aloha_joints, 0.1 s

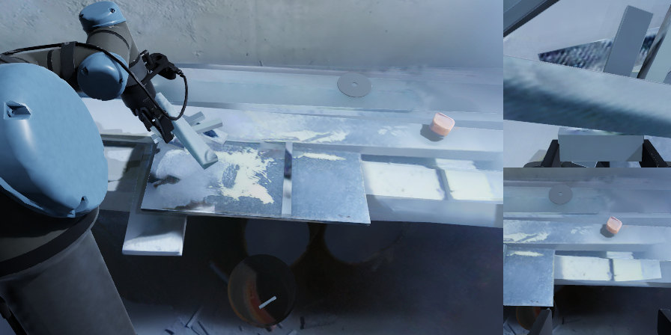R joints -73 -55 -111 -78 82 16, 379 -360 421, 47 -1 -88, -1 -100 1, 88. L joints -78 -116 -96 -65 84 51, 604 267 65, -10 -15 -98, -61 -77 18, 69. Camera 73 -2 762, 53 4 -85, 5 -100 -2
[-1.357, -2.029, -1.679, -1.140, 1.472, 0.893, 0.79, -1.271, -0.964, -1.935, -1.367, 1.436, 0.274, 1.00]

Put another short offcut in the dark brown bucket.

[-1.358, -2.029, -1.670, -1.159, 1.473, 0.892, 0.33, -1.271, -0.964, -1.935, -1.367, 1.436, 0.274, 1.00]
